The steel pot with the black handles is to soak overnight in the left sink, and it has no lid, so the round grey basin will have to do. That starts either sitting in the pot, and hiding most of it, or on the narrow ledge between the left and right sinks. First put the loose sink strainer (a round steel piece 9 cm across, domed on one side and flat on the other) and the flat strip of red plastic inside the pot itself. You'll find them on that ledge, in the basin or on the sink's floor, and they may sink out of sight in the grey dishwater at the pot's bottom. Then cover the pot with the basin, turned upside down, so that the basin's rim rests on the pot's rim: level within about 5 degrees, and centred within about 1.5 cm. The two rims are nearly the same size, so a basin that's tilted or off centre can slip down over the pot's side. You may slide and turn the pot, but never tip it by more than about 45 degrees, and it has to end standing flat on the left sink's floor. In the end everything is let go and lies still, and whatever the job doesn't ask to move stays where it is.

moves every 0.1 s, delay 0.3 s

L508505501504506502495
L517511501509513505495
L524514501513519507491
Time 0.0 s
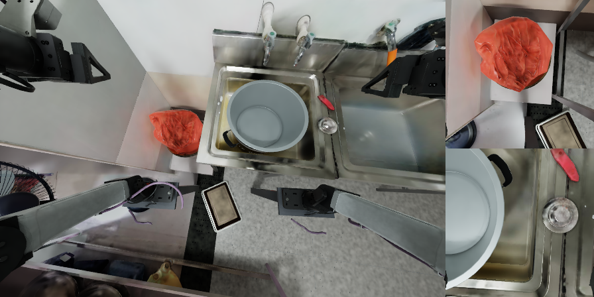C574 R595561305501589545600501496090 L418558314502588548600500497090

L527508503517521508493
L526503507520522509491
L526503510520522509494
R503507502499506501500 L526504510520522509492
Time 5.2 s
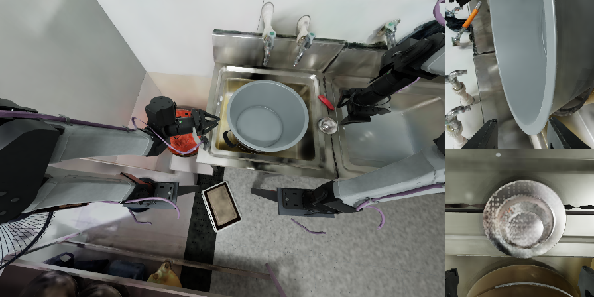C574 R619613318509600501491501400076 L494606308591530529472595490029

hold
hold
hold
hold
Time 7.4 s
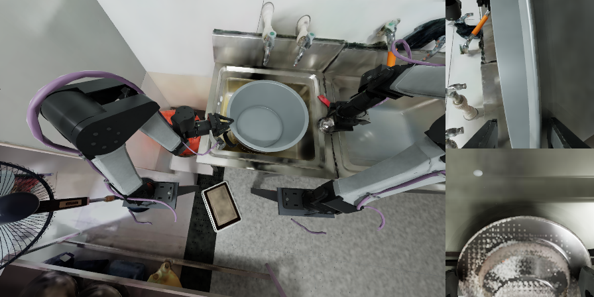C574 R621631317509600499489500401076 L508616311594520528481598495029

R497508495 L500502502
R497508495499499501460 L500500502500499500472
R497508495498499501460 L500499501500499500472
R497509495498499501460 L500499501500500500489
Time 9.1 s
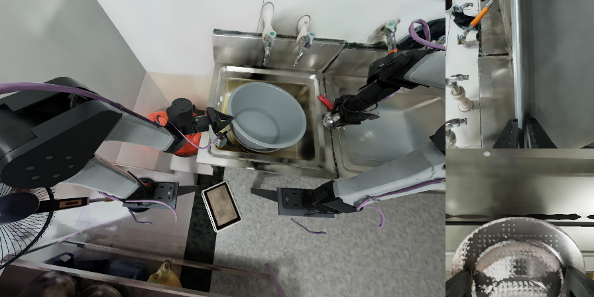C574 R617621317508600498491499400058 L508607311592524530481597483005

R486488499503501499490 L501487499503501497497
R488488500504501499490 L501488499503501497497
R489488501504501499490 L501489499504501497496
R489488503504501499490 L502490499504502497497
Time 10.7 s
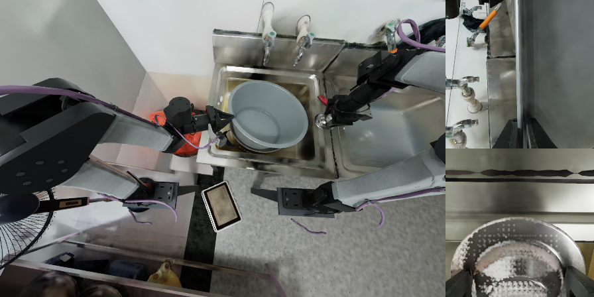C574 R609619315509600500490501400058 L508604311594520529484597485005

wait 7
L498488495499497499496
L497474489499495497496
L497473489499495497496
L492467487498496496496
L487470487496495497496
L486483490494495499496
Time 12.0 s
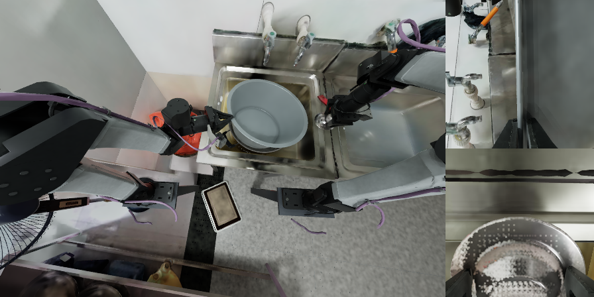C574 R609619315509600499490500401058 L507601309593519532485598486005

L481486489493495499496
L476487488493494500496
L474490487492495501496
L468488491493493501496
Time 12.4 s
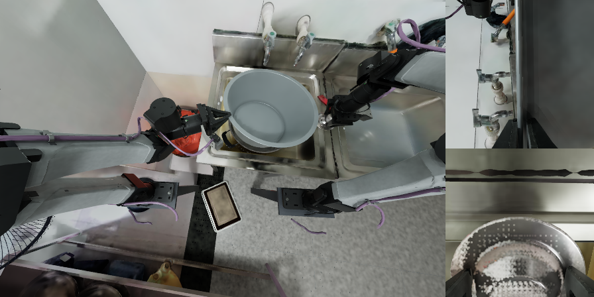C574 R609619315508600499490500401058 L504589304593513534490599489005

L464488497493492501496
L460492497491492502496
R485502501500499500490 L459496499490493503496
R470503502500497500490 L460500501488494504496
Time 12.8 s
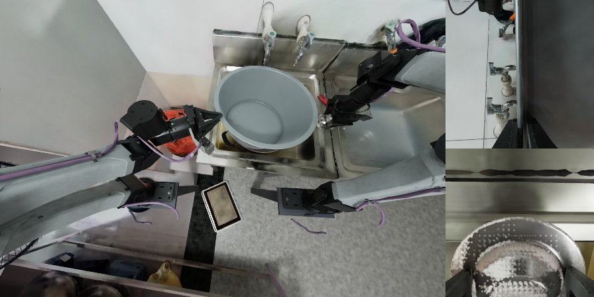C574 R609619315508600499490500401058 L496582300592512539493599488005

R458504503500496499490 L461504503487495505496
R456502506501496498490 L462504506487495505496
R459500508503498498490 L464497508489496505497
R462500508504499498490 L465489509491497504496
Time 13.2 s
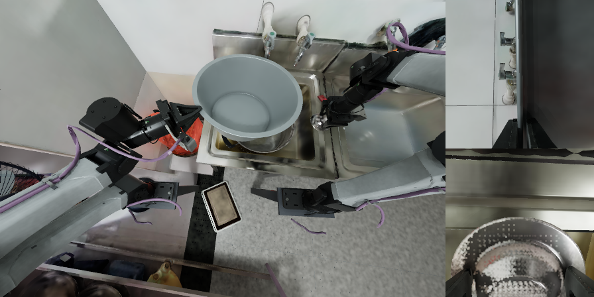C574 R603621315508600497494498400058 L481577302586512549494599485005

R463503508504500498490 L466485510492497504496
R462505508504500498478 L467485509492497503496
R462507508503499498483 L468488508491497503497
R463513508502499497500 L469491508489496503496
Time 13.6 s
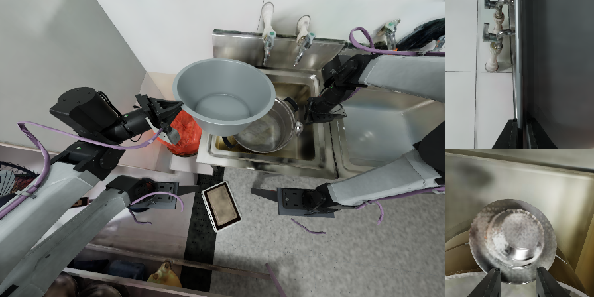C574 R588623316508600497502497400020 L467577308579521558492597476005

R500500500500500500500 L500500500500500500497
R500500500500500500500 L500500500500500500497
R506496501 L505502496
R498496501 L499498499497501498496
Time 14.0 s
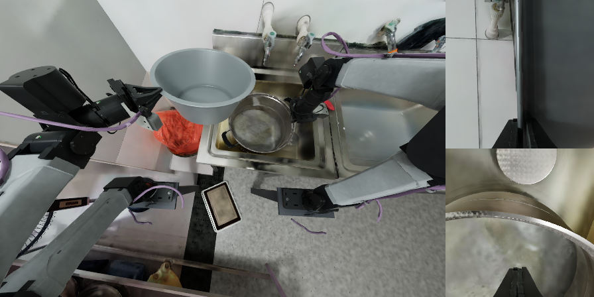C574 R574624317509600498508498400000 L454571314571526566490596473005

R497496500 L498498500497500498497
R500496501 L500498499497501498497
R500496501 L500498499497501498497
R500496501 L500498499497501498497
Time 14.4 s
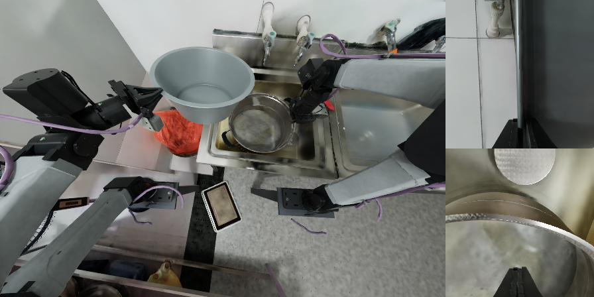C574 R575625317509600498507497400000 L455572314571525566489596475005

R500496501 L501498499497501498497
R500496501 L502498499497501498496
R500496501 L502497498498502499496
R500497501 L502497498
L502498498
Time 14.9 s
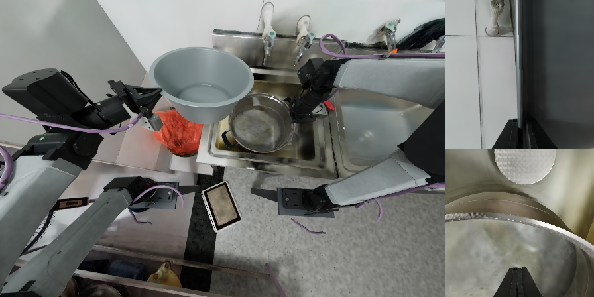C574 R575625317509600498507497400000 L455573314570525566490596474005

hold
hold
hold
hold
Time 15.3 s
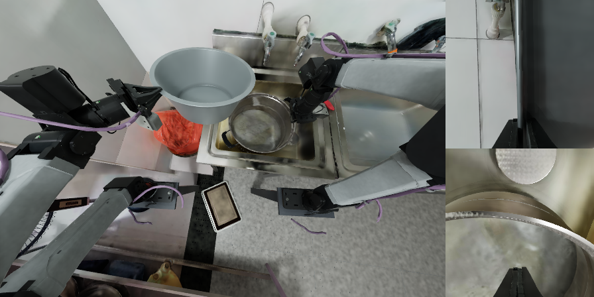C574 R575624317509600498507498400000 L455571314572525565490596473005

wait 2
R493503507502494497514 L486496504493498500496
R485506513504487495507 L472492507486495500497
R486506513505487495500 L473492507487496500497
R486508518506487494500 L473495507488494502497
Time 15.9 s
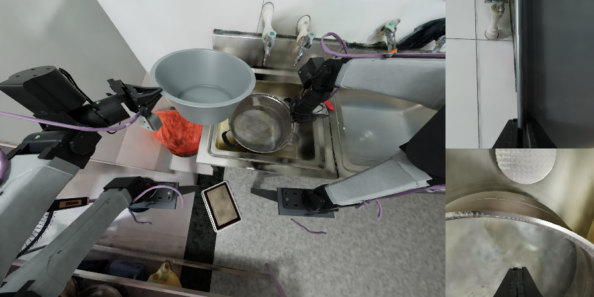C574 R575624317509600499507498400002 L455572313572526564490596472005

R488511520506486493500 L475502504486493502497
R490512519505487492500 L478506503484493501496
R485515523506484492507 L472507506484489502497
R483515526507482491507 L469509509482486504496
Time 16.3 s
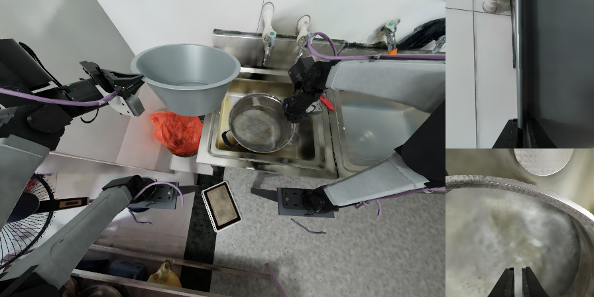C574 R570624319512599504520502402005 L445565319565533569492593464005

R479515530509479490508 L465517510479484506497
R478515531509478489500 L464524510477483508496
R478515532510478489507 L462533505475484509497
R478515533510478489505 L461538502474485509497
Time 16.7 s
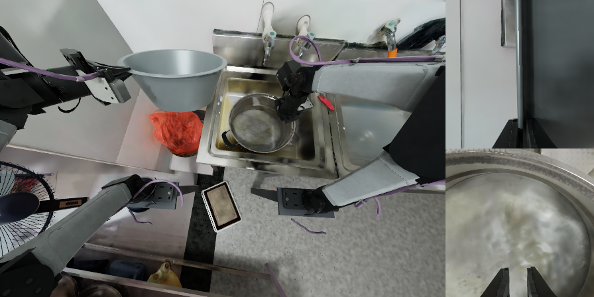C574 R564627323518598511537504407012 L436563323556543571495587452005

R478515533510478489506 L472532497479490507496
R477515534510478489500 L485524493486494504497
R477515535511478489506 L497515489491498502496
R476514534511477489505 L502510490494500500497
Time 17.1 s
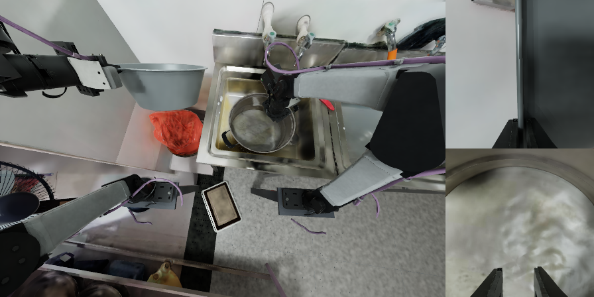C574 R556630328523595522558505418020 L424568329541560569496576436005

R476514534511477489507 L502508491495500500497
R474514535511477490500 L502507492496500500497
R474513536511477490500 L502506493496500500497
R473513535512477490500 L502505495
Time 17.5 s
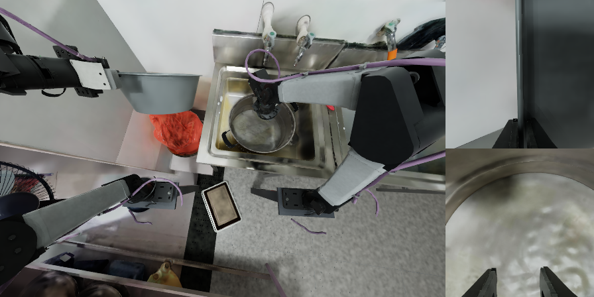C574 R549634335525590534575504434028 L421572328537566566497572431005

R478510542510484492500 L502503496
R482506549507491495500 L502502498
R485503556506496498500
R489503553504498498500
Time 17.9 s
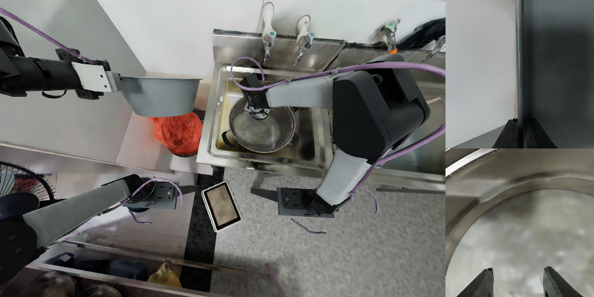C574 R541637342524586546589500454031 L421573327536568564497570428005

R496508547
R496508549
R494508551
R494508550
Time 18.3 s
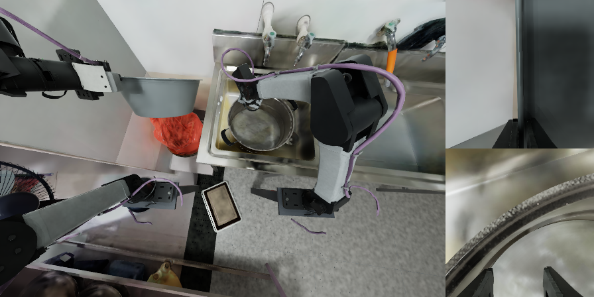C574 R535637356522583551592500460031 L421573327536568564497569428005

R495509543
R497510536
R500512524
R501513517
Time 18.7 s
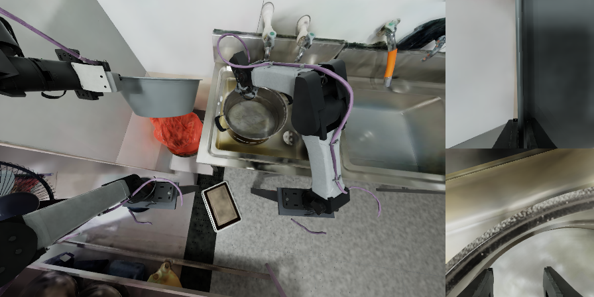C574 R532636371523582552592500460031 L421573327536568564496569428005

R505507503
R507501493
R511504479499495501512
R511497473499490502512
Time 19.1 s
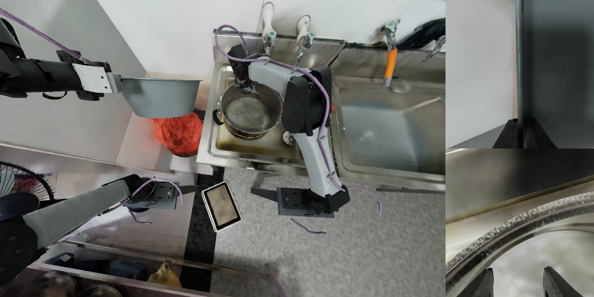C574 R530636377524583551592498460031 L421573326536568564497569428005

R504489480501487505506
R501486485502484507507
R501490484501482507507
R503495483500484506500
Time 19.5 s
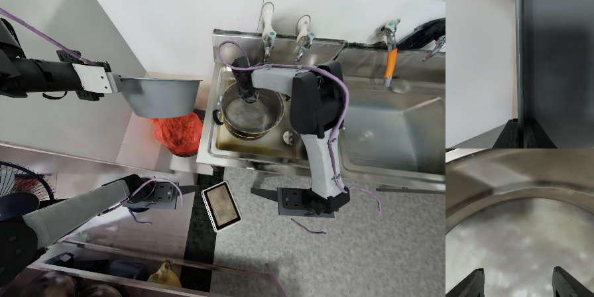C574 R536641364525586543593490465043 L421573326536568564497569428005

R505493482499482505506
R506490480498481505506
R505489484499483505500
R507484485499482505505
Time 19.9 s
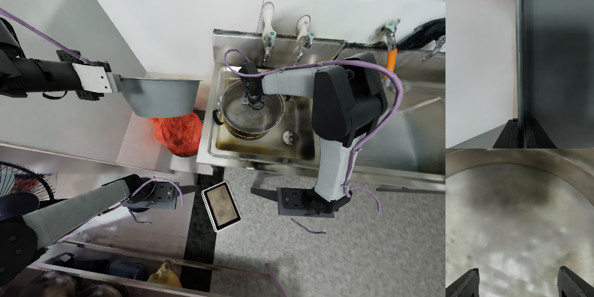C574 R539640354517589542598491480051 L421573327536568564497569428005

R509483483497480505505
R507486486498483504500
R510483485496481503506
R512482480494478502506
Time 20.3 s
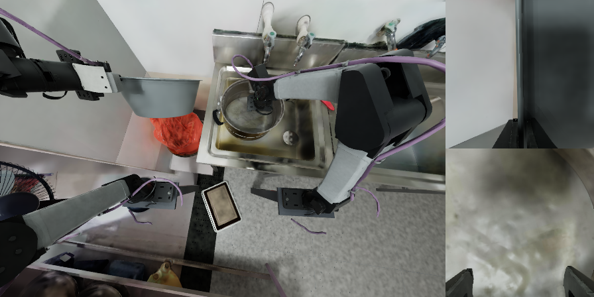C574 R543637344509592538600492497058 L421573327536568564497569428005

R511488482494482501500
R514486481493481500505
R514487480493479500505
R512492482493483500500
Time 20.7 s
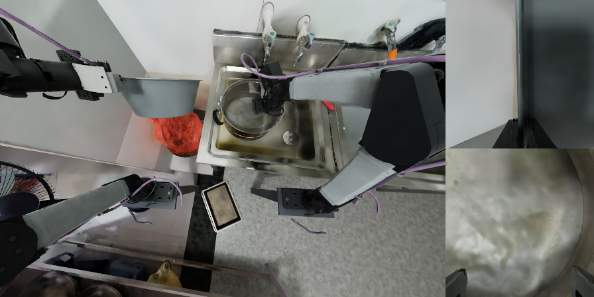C574 R547631338502594534599493514065 L421573327536568564497569428004

R514492483493483500500
R511493485494483500500
R512494485494483500500
R509494488495486501500
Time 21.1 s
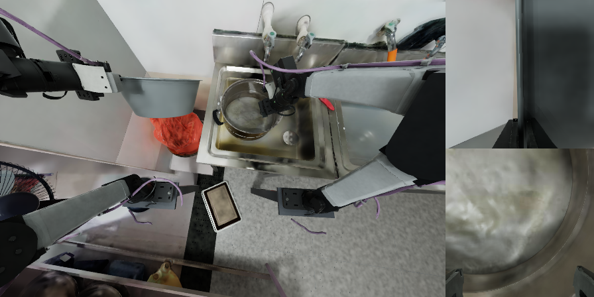C574 R552626333499596528595492530069 L421573327536568564497569428004

R507496490496488501506
R506498491496489501506
R505498493497490501500
R505498494497491501500
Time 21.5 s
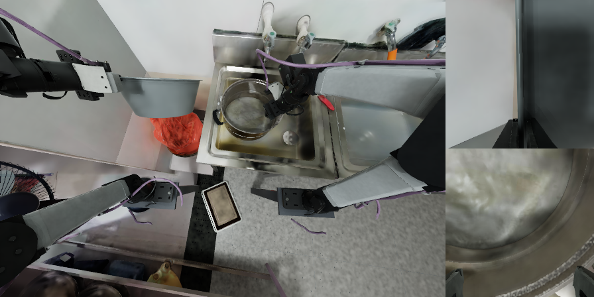C574 R556624329498598522590492544071 L421573327536568564497569428004

R505497495498491501500
R505497495498492501500
R504496497498493502500
R502498498499495503500
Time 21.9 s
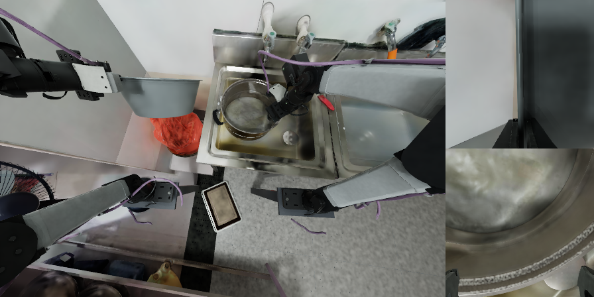C574 R558623326498598517585492552075 L421573327536568564497569428004

R500499500500497503500
R498498502501498504500
R498499503501499504500
R498499502501499504500
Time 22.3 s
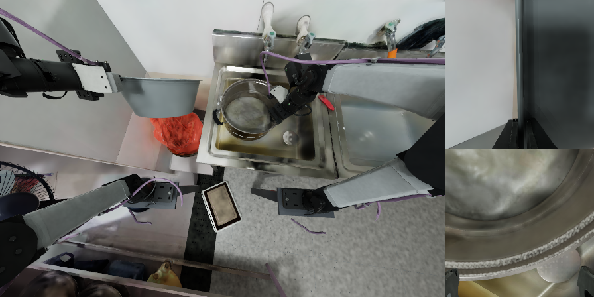C574 R560623324499599514582493557075 L421573327536568564497569428004

R498500503501499503500
R498500502
R498500502
R498500502
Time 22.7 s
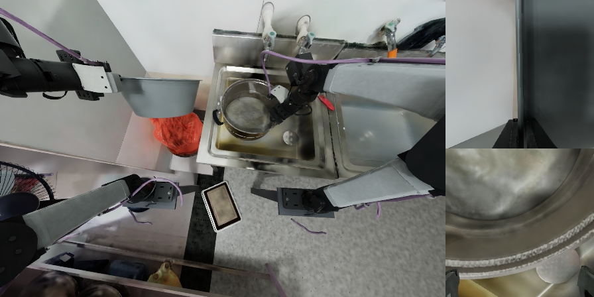C574 R560622324498599515581493558075 L421573327536568564497569428004

R499500502
R500500502
hold
hold
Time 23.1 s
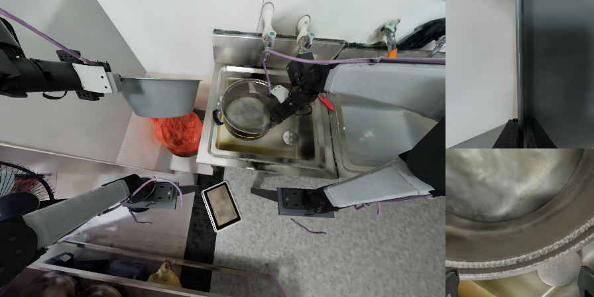C574 R560622325496599515581495558075 L421573327536568564497569428004

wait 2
R509501497498493497500
R517503495497486494500
R524504492495480492506
R527505489494476490506
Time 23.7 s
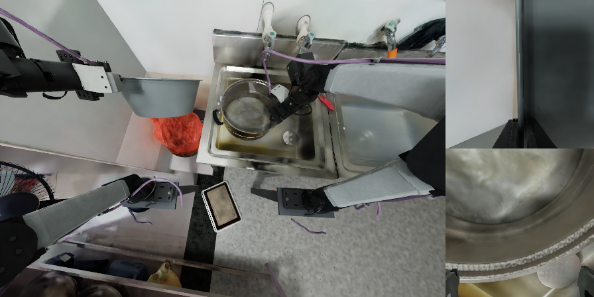C574 R560622325496599516581494559075 L421573327536568564497569428004

R528506487493473488505
R529507486493472487500
R529508486493472487500
R530508486493472487500
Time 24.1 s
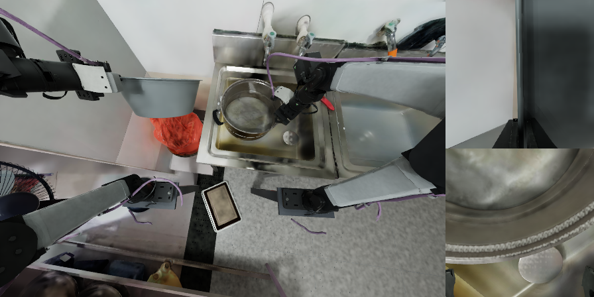C574 R566623325498599513569492572081 L421573327536568564497569428004

R530508487493472487506
R529508488493472486505
R529509489493472486500
R529510490494472486500
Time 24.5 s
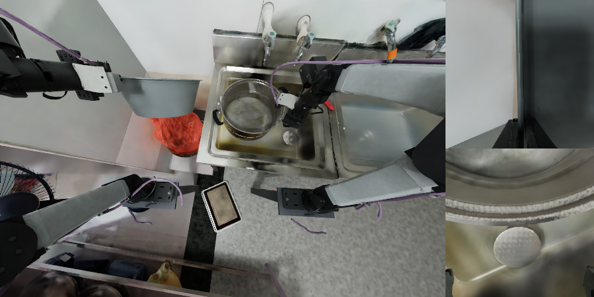C574 R574625322505599509548490587083 L421573327536568564497569428004

R529512491494472486500
R529513492494473486500
R528515495495473486500
R529519496495473485500
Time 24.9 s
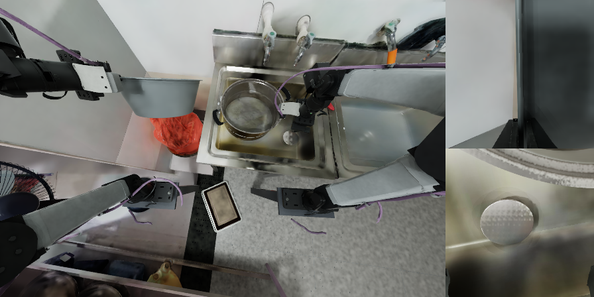C574 R581628318513599506523491597087 L421573327536568564497569428004

R528525496494473485500
R527530497494473484500
R520536499495481487500
R513541499495488491500
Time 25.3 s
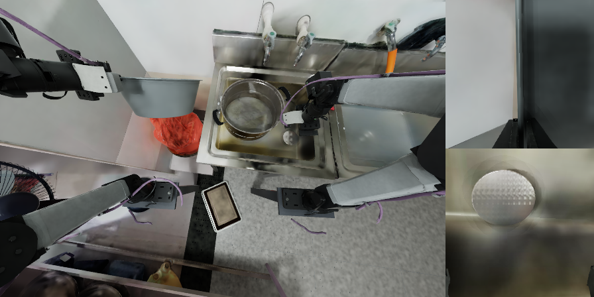C574 R589633316522597507497494600087 L421573327536568564497569428004

R508539500496494494500
R506534501498497496500
R505530499498498496500
R505522497498499496500
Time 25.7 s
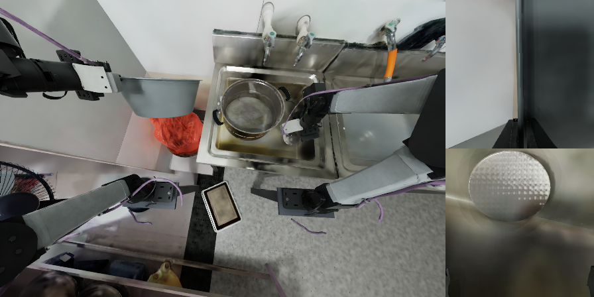C574 R593642315530595508479498598087 L421573327536568564497569428004

R505520496497500497500
R504518495497500497500
R504520493496500497500
R504520491495500497500
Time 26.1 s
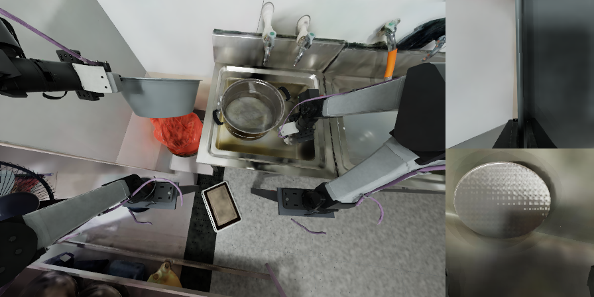C574 R594649317530595510477497597087 L421573327536568564497569428004

R504520490495500497500
R504519490495500497500
R504519490495500497500
R504516490495500497500
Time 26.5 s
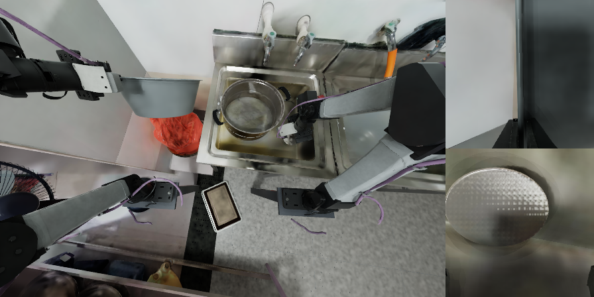C574 R594652317530595511477496597087 L421573327536568564497569428004

R504514490495500497500
R504511489494500497500
R504511489494500497500
R504511488494500497500
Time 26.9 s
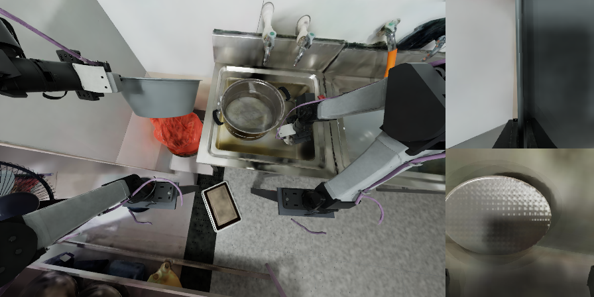C574 R594654317530595512477495597087 L421573327536568564497569428004

R504511489494500497500
R504509490495500497500
R503504494497500498500
R502501497
